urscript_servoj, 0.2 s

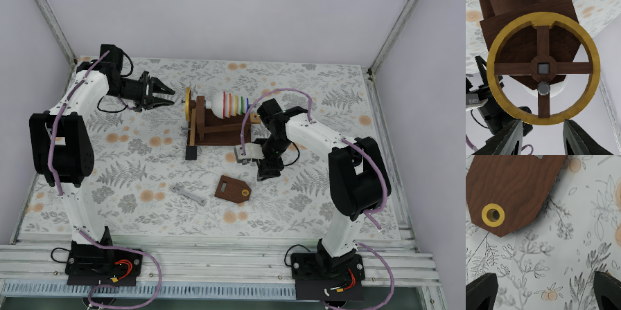R joints 26 102 70 -55 -17 -75, 271 -114 65, -8 29 -95, 98 21 -2, 68. L joints -1 114 95 -51 62 -94, 429 148 196, 14 -89 -44, 96 1 29, 30. Camera -188 -18 956, 49 -2 -87, 1 -100 3
servoj([0.4550, 1.7773, 1.2261, -0.9581, -0.2993, -1.3122]) # right
rq_move(66) # right
servoj([-0.0254, 1.9822, 1.6627, -0.8893, 1.0807, -1.6408]) # left
rq_move(171) # left

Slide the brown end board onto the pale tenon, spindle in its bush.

servoj([0.6251, 1.5176, 0.9860, -0.7081, -0.2903, -0.6994]) # right
rq_move(0) # right
